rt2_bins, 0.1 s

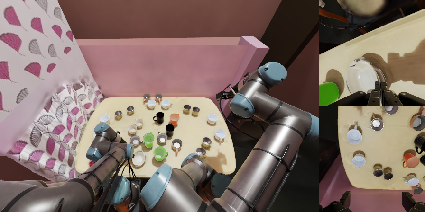R 376 -318 416, 48 1 -88, 0 100 1, 88. L 225 233 44, -15 -43 -89, 28 84 -46, 4. Camera -129 47 932, 67 0 -74, -1 -100 -1

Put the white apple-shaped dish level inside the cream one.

0 128 128 128 128 128 128 0 128 128 128 128 128 128 255
